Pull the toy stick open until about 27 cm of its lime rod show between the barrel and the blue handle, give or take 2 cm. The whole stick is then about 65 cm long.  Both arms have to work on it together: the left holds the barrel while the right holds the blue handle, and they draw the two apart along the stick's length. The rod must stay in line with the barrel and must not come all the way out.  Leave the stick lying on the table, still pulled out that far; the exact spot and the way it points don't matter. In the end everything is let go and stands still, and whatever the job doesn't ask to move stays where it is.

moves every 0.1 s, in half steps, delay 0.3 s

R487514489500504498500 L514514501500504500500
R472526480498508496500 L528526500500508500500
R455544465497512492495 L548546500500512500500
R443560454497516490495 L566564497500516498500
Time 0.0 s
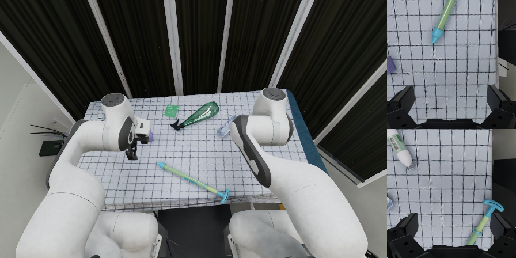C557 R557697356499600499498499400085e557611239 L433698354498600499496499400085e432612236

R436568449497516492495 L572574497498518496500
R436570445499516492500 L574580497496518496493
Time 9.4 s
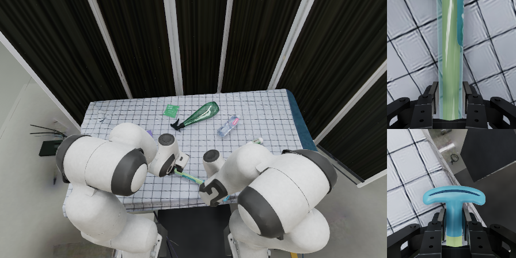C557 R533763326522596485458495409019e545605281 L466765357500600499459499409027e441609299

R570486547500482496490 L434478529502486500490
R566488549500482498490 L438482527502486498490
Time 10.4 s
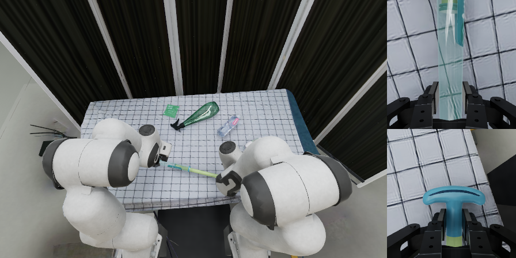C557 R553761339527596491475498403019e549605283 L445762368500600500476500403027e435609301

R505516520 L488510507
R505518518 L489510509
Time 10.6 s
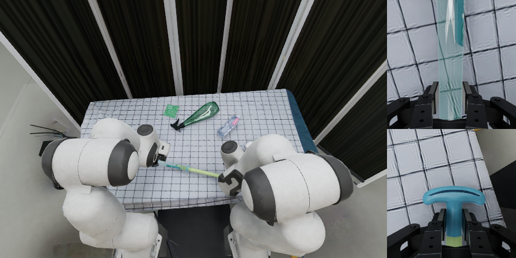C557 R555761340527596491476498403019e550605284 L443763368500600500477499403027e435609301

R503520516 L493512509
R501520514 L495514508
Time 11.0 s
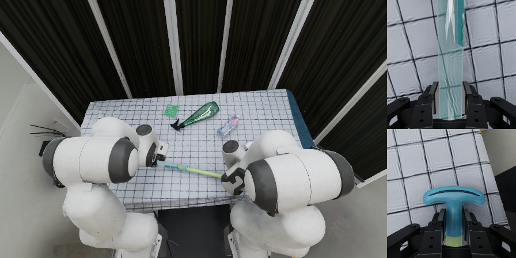C557 R557763341527596491478497402019e553605288 L441764368500600498479498402027e434610303

R497506514 L499500508
R497504514 L499500508
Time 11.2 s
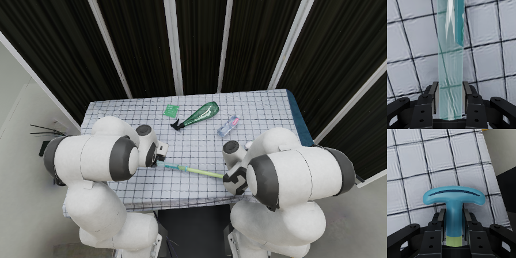C557 R557764341527596491478497403019e554606291 L441765368500600498479498402027e434610304

R499502514 L498500506
R499502514 L498500506
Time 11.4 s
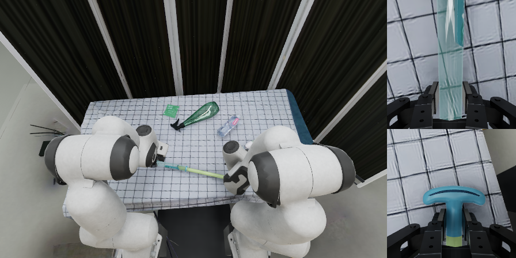C557 R557765341527596490478496403019e555606292 L441766368500600498479498402027e434610304

R499502514 L500500506
R499502514 L500500506
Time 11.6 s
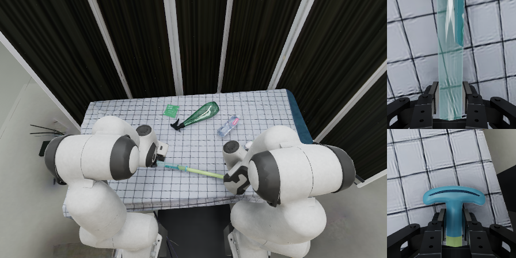C557 R557765341527596490478496403019e555606292 L441766368500600498479498402027e434611305

R499502514 L500500506
R499502512 L500500506
R499502510 L500500506
R501502508 L500500504
R500500506
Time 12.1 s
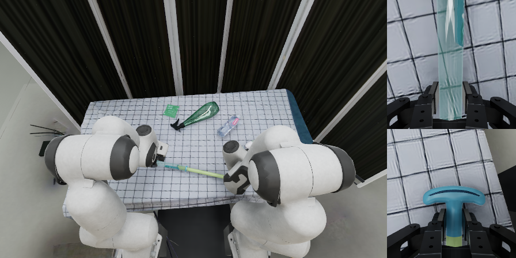C557 R557765342527596491478497403019e555606293 L441766368500600498479498402027e434611305

R502500504
R502500504
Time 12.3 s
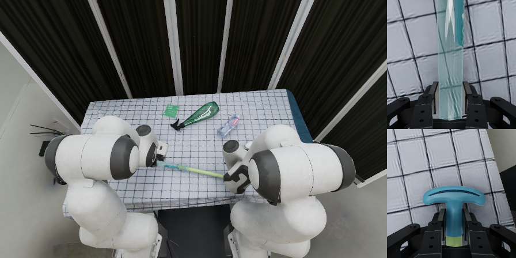C557 R556765342526596491478496403019e555606293 L441766369500600499478499402027e434611305

R502500504
R502500504
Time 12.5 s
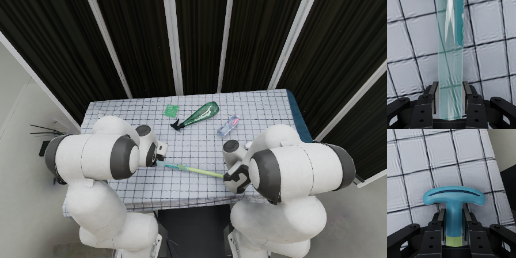C557 R556765342526596490478496403019e556606293 L440766369500600500478500403027e434611305

R502500504
R502500504
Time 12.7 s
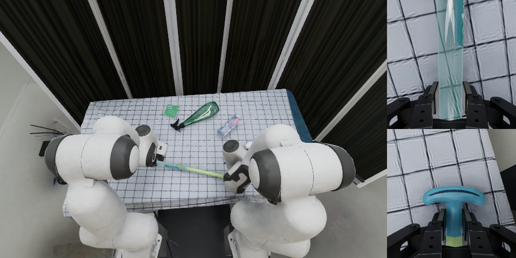C557 R556765342526596490478496403019e556606293 L440766369501600500477500403027e434611305

R502500504
R502498502
R504498502
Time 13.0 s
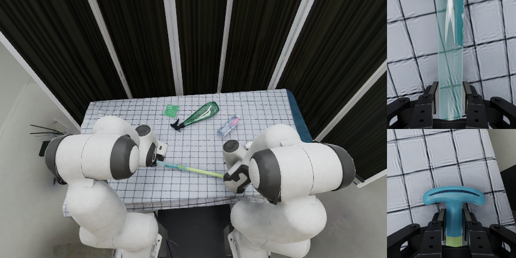C557 R556765342526596491478496403019e556606294 L440766369501600500477500403027e434611305

R502498502
hold
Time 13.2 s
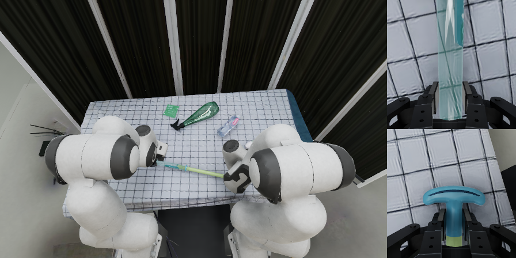C557 R556765342526596490478496403019e556606294 L440766369501600500477500403027e434611305

hold
R502498502500500500529 L500500498500500500525
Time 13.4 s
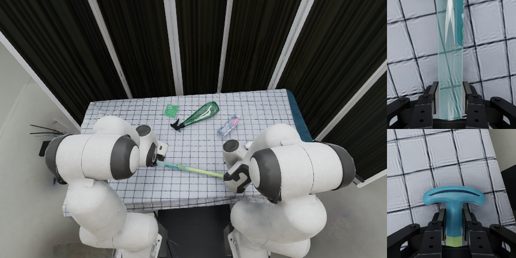C557 R556765342526596490478496403019e556607294 L441766369501600500477500403027e435611305

R502498502500500500529 L500500498500500500525
R502498502500500500529 L500500498500500500525
R502498500500500500520 L500500498500500500518
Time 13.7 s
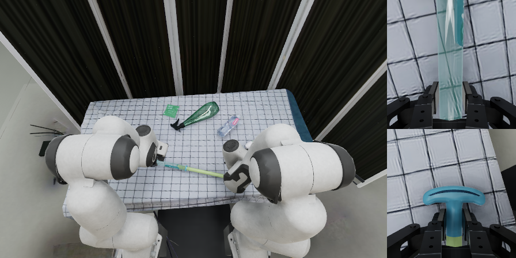C557 R556765342526596490478496403019e556607294 L441766369501600500477500403027e435611305

R502500496500498500509 L498500498500498500507
R502500494
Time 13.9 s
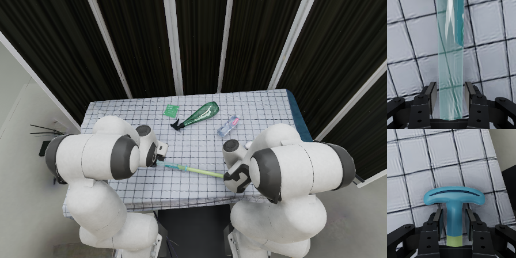C557 R556765343526596490478496403033e556607294 L441766369501600500477500403040e435611305

R500500494
R500500494
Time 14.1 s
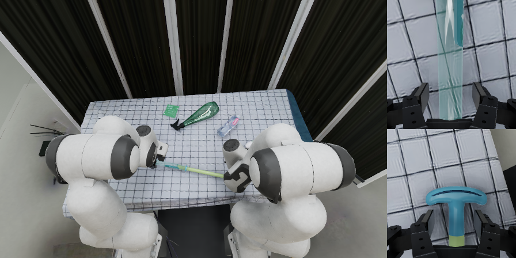C557 R557765343526596491477497403048e556607294 L441766369501600500477500403052e435611305

R500500494
R500500494
R500500494
R500500494
R496484496500498500506 L500482500500500500505
R492466499500498500506 L500464500500500500505
R482432501500498500517 L500428500500500500515
R478400506502498496512 L500394498500500500511
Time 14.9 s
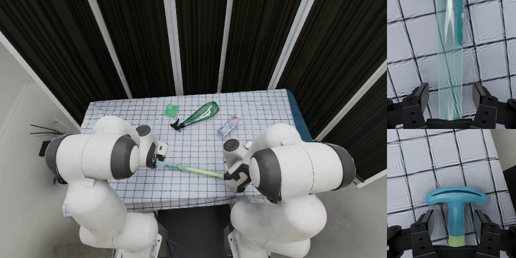C557 R557765343526596491478497403048e556607294 L440766369501600499477500403052e435611305

R475372510505496492523 L500366500500500500520
R473358512509494491513 L502352498502502500511
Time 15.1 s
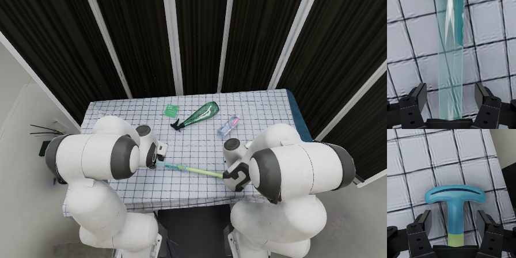C557 R556765343524597488477494403054e555606293 L440765369501600499478500403057e435610304

R475368512510494495519 L502362496502502500517
R477384508510496499511 L501380492502502500509
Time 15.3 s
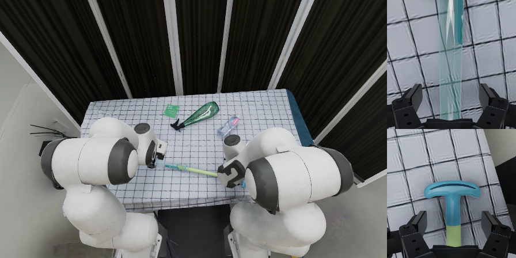C557 R554760343523596486476491403065e551605286 L440760369501600499478499402067e434608299

R484422501506498502507 L501420490502504500506
R488454495 L501452490
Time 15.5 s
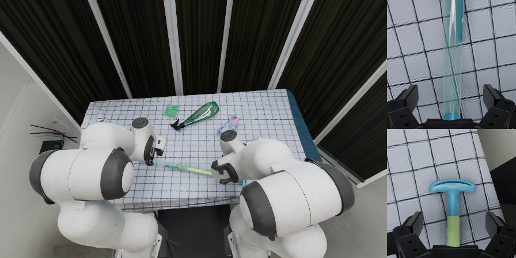C557 R552751345526596487477493403076e547605275 L440751370501600499479499402077e434606290

R487478493 L501476490
R487488491500500506500 L501488488
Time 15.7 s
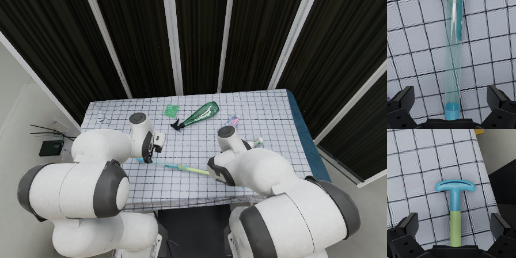C557 R551743346528595489478496403085e546605265 L440743370501600500479500402085e433604282

R485490491500500506500 L501490488
R485490491500500506500 L501490488
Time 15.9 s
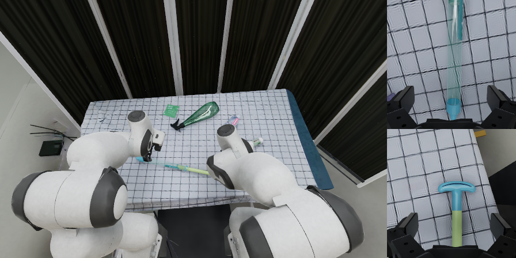C557 R551740346529595490478497403085e545606261 L440739370501600501479501402085e433604278

R485490491500500506500 L501490490
R485490491500500506500 L502490494
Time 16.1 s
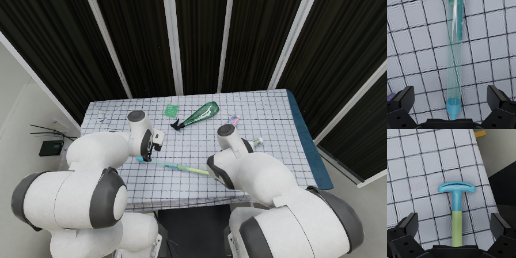C557 R551740346529595490478497403085e545606261 L440739370501600501478501402085e433604278

R485490491500500506500 L502490496
R487490493 L502492496
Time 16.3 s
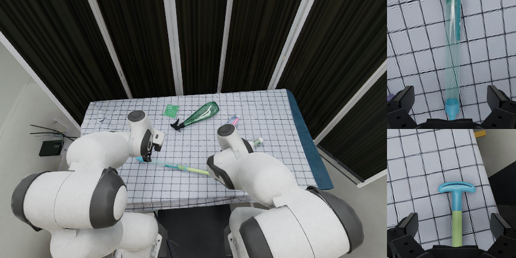C557 R551740346529595490478497403085e545606261 L440740370501600500478500403085e433604278

R494488494 L502494496
R500490496 L502494496
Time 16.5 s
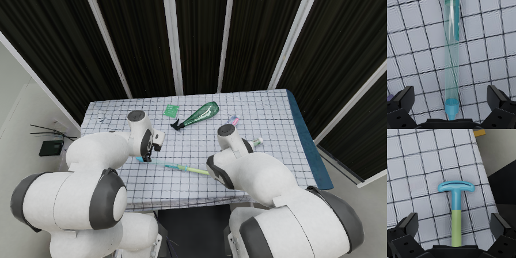C557 R551740346528595490477496403085e545606261 L440739369501600500477500403085e433604277

R502494496 L502494496
R502496496 L500494496
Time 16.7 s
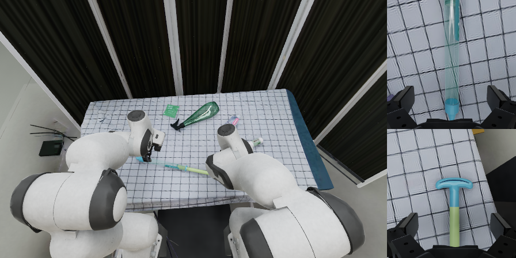C557 R549740346527596490477496403085e546606260 L440739369501600500477500403085e433604277

R502498496 L500496496
R502498496
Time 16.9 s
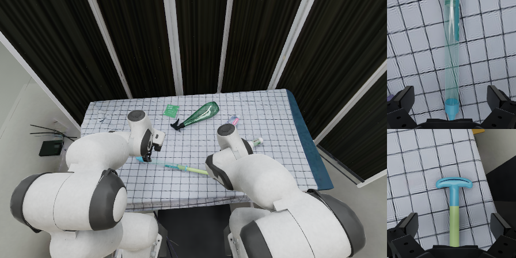C557 R549739346527596490478496403085e546606259 L441739369501600500477500403085e433604277

R502498496
R502498496
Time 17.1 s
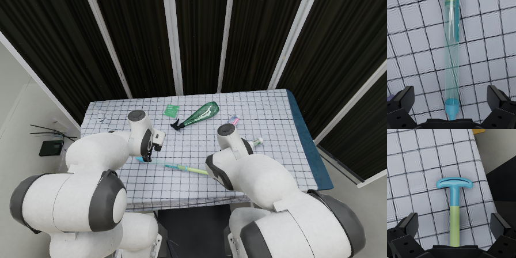C557 R549739346527596490478496403085e546606259 L441738369501600500477500403085e433604276

R502498496
R502498496
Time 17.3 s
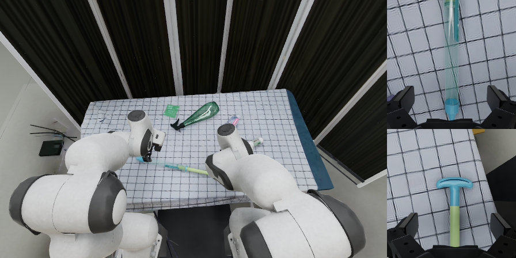C557 R549739346527596490478496403085e546606259 L441738369501600500477500403085e433604276

R502498496
R502498496
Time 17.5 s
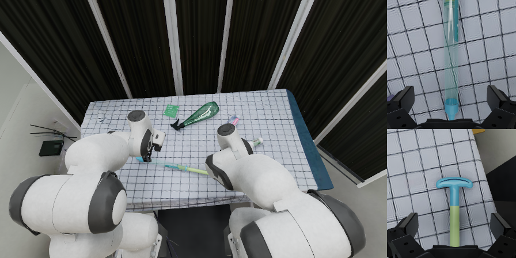C557 R549739346527596490478496403085e546606259 L441738369501600500477500403085e433604276

R502500496
hold
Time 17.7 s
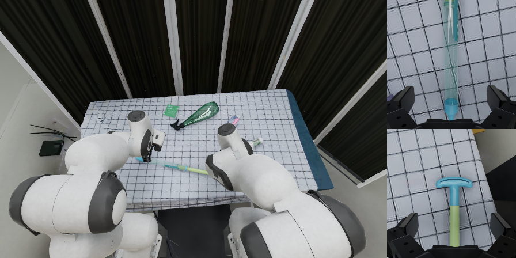C557 R549739346526596490478496403085e545606259 L441738369501600500477500403085e433604276

hold
hold
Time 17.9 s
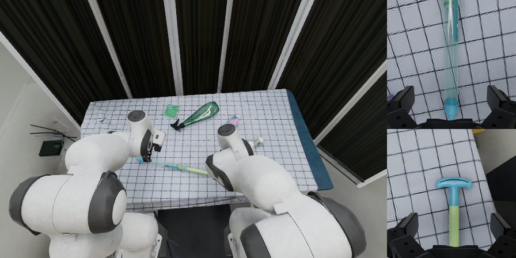C557 R549739345526596490478496403085e545606258 L441738369501600500477500403085e433604276

hold
hold
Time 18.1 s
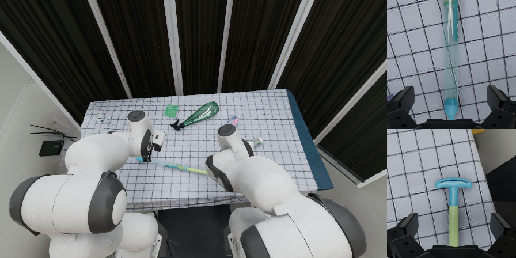C557 R549739345527596491478497403085e545606258 L441738369501600500477500403085e433604276

hold
hold
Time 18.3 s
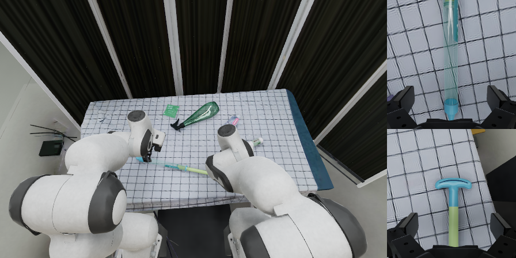C557 R549739345527596491478497403085e545606257 L441738369501600500477500403085e433604276

hold
hold
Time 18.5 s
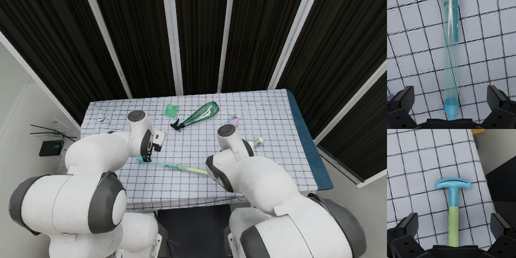C557 R549739345527596491478497403085e545606257 L441738369501600500477500403085e433604276

hold
hold
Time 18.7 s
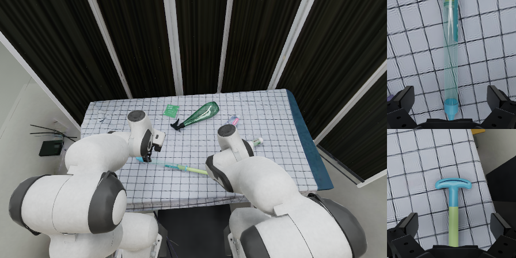C557 R549739345527596491478497403085e545606257 L441738369501600500477500403085e433604276

hold
hold
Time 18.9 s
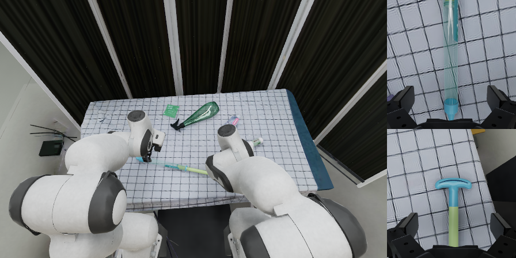C557 R549739345527596491478497403085e545606257 L441738369501600500477500403085e433604276

hold
hold
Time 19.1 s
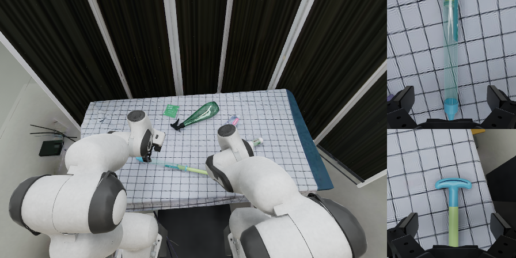C557 R549739345527596491478497403085e545606257 L441738369501600500477500403085e433604276

done
